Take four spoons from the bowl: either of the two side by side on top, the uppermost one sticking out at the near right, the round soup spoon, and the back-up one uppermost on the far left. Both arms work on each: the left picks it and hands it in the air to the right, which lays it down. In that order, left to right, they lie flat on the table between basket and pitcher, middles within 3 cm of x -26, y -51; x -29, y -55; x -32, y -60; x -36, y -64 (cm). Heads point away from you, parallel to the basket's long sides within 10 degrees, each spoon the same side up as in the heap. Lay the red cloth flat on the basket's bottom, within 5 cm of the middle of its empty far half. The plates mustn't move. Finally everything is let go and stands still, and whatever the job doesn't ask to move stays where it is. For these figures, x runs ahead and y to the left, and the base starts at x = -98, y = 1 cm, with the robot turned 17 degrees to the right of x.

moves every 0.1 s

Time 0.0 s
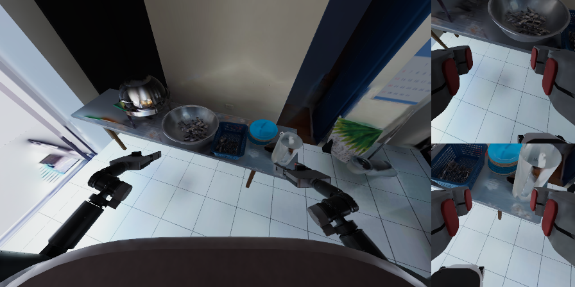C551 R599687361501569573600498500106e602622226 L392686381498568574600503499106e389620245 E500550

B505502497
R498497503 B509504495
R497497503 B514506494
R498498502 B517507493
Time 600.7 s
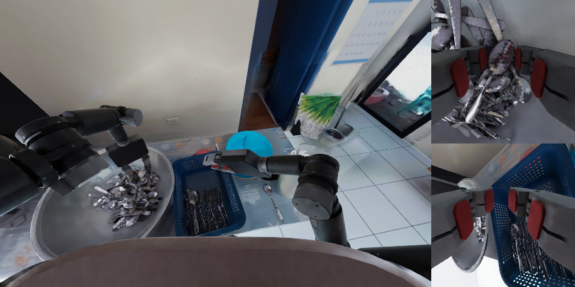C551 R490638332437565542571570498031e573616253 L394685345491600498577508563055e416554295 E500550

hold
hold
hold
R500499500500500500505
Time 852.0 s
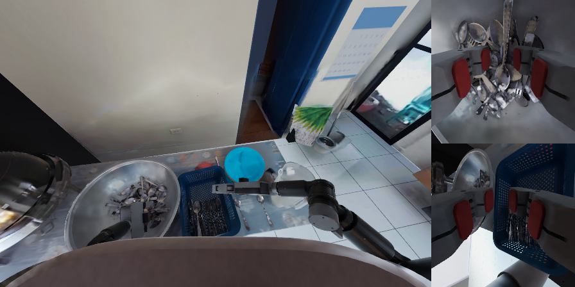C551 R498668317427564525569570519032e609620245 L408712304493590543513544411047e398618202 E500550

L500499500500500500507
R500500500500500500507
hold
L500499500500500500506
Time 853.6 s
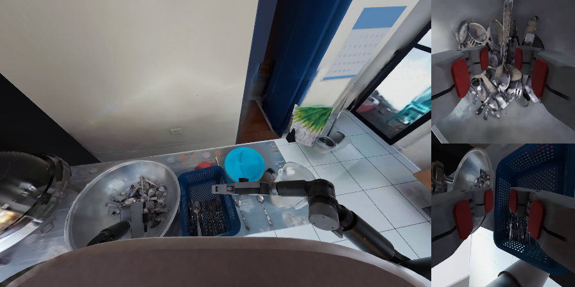C551 R498668316427564525568571519031e609620246 L408712304493590543513544411052e398618202 E500550

Re496501499
R500499500500500500506e496502498
L500499500500500500505
L500499500500500500505
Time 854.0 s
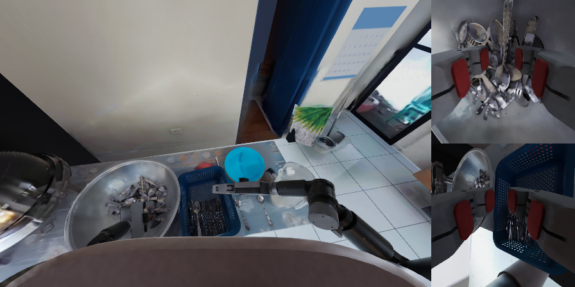C551 R499668317427564525569570519032e609620245 L408712304493590543513544411050e398618202 E500550

hold
L500501500497500500474
L500503501495500501475
L500502503495500501500
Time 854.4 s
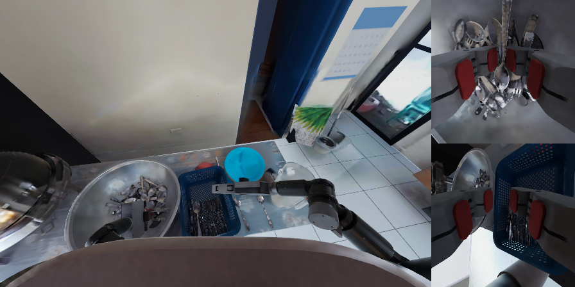C551 R499668317427564525569570518035e609620245 L408713304493591540513541409022e399619205 E500550

L501501502496500500500
L501500503496500500500
L500501502496501501500
R500499500500500500505 L500501503497500501500
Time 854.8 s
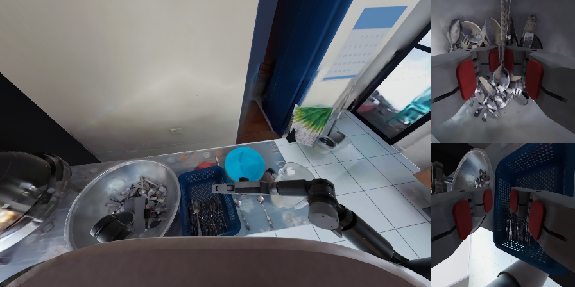C551 R499668317428564525569570518034e608620245 L408714305492594533512534407021e401621213 E500550

L500501501497500500500
L501501501496500500500
R500500500500500500506 L500501502
L501501502498500500500
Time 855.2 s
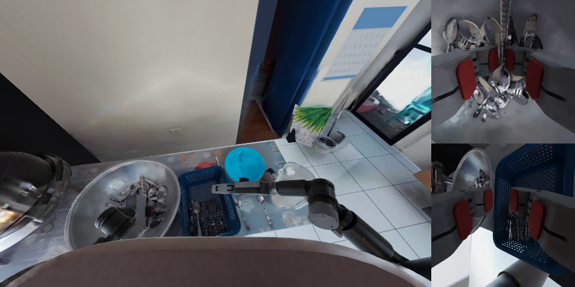C551 R499668317427564525569570518032e608620245 L408715305491595529512530405022e402622218 E500550

L500501501497501501500
R500499500500500500505 L500501502496500501500
L501501502496500500500
L501500503497500500500
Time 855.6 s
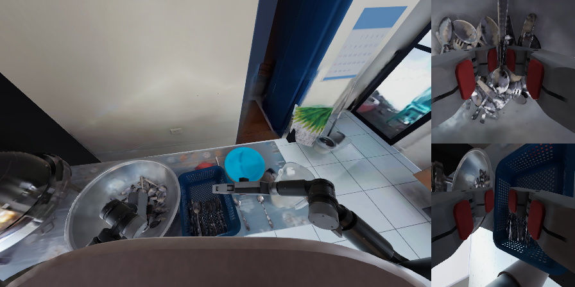C551 R499668317427564525569570518031e608620245 L408716305491597524511525404023e403623223 E500550

L500501501497500500500
R500499500500500500505
hold
hold
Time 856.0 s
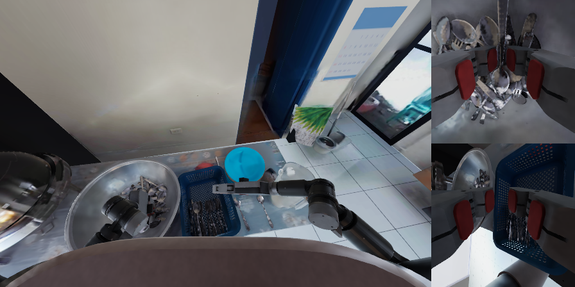C551 R499668317427564525569570518033e608620245 L408716305491597521511522403022e403623226 E500550

R500500500500500500506
hold
L500499500500500500505
R500499500500500500505
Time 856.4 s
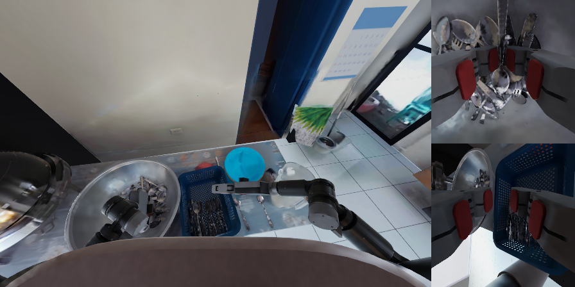C551 R499668317427564525569570518036e608620245 L408716305491597521511522403020e403623226 E500550

hold
hold
hold
R500499500500500500506
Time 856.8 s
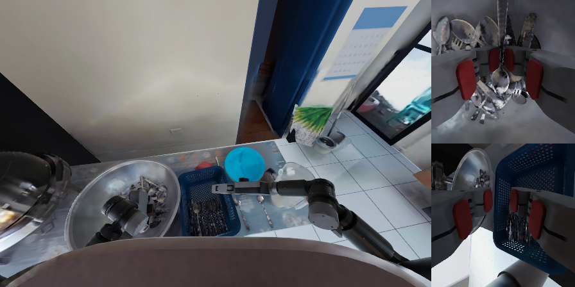C551 R499668317427564525569570518036e608620245 L408716305491597521511522403020e403623226 E500550

hold
hold
R500500500500500500506
hold
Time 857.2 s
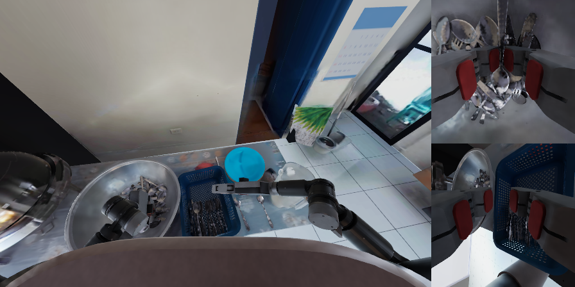C551 R499668317427564525569570518032e608620245 L408716305491597521511522403020e403623226 E500550

hold
R500499500500500500506
hold
hold
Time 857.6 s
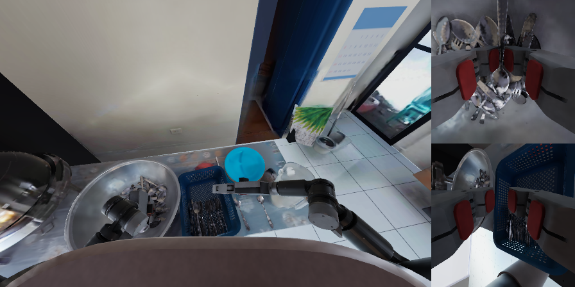C551 R499668317427564525569570518029e608620245 L408716305491597521511522403019e403623226 E500550

hold
hold
hold
hold
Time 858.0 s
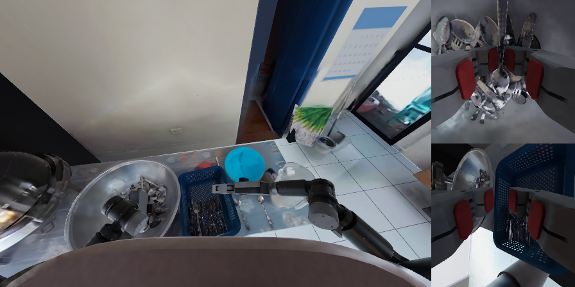C551 R499668317427564525569570518032e608620245 L408716305491597521511522403021e403623226 E500550

hold
hold
hold
R500499500500500500505 L500500500500500500505
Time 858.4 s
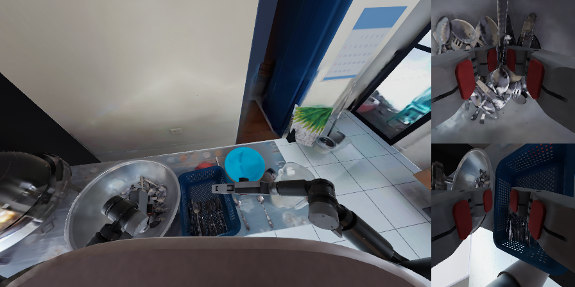C551 R499668317427564525569570518036e608620245 L408716305491597521511522403023e403623226 E500550

hold
hold
R500500500500500500507 L500499500500500501505
hold
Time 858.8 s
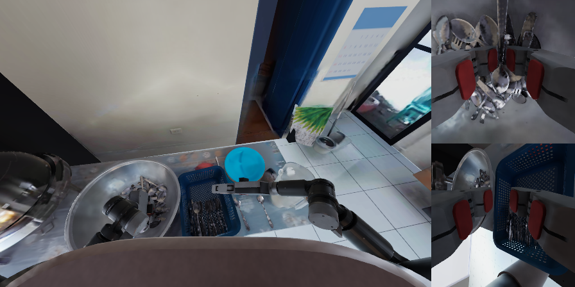C551 R499668317427564525569570518036e608620245 L408716305490597521511522403023e403623226 E500550

hold
hold
hold
hold
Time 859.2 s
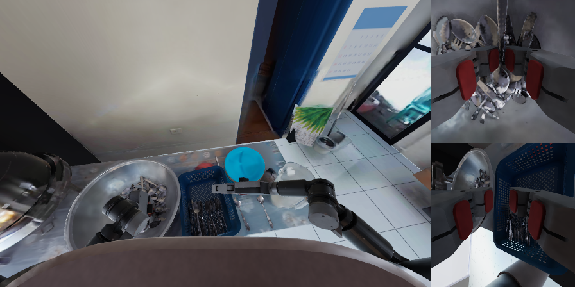C551 R499668317427564525569570518034e608620245 L408716305490597521511522403020e404623226 E500550

hold
R500499500500500500507 L500499500500500500505
hold
hold
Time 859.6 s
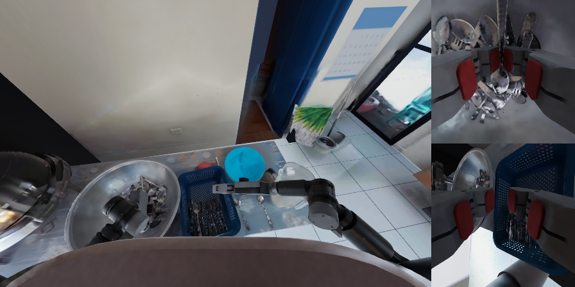C551 R499668317427564525569570519033e608620245 L408716305490597521511522403019e404623226 E500550

R500499500500500500505
hold
hold
hold
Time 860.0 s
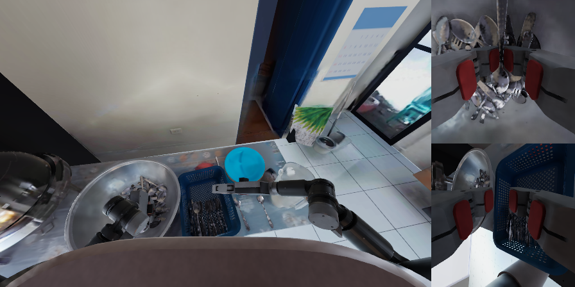C551 R499668317427564525569570519035e608620245 L408716305490597521511522403021e404623226 E500550

L500500500500500500505
hold
hold
R500499500500500500505
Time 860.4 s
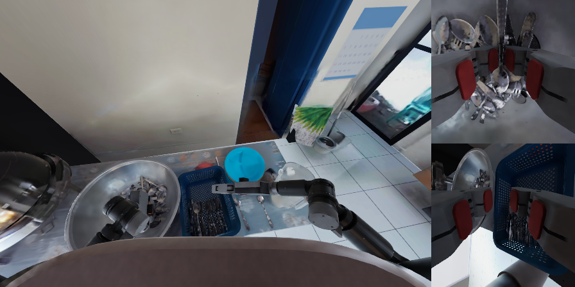C551 R499668317427564525569570518036e608620245 L408716305490597521511522403022e404623226 E500550

R500500500
hold
hold
hold
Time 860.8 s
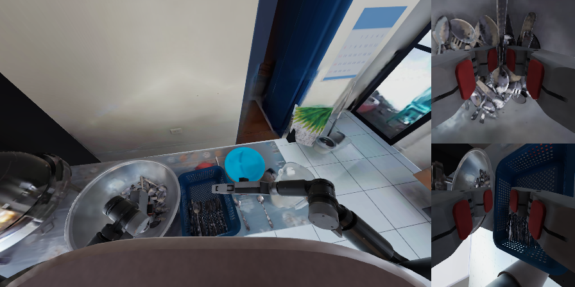C551 R499668317427564525569570518034e608620245 L408716305490597521511522403022e404623226 E500550

hold
hold
hold
hold
